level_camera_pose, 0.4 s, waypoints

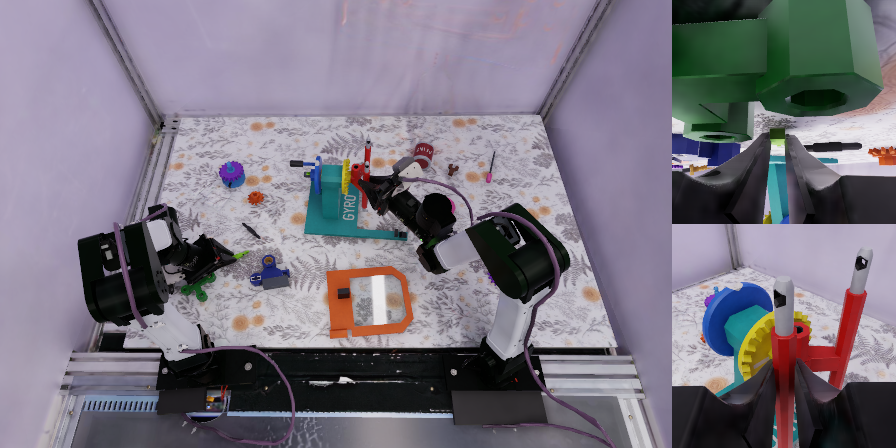R 56 783 583, -68 -15 72, 73 0 69, 14. L -280 951 468, 34 92 19, -49 0 87, 10. Camera 965, -1 86 51, 100 1 0
R514696396432485572573500569014 L430738367534592519451500587010

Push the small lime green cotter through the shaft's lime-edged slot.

R514696396432485572573500569000 L430729367535592519451500587000
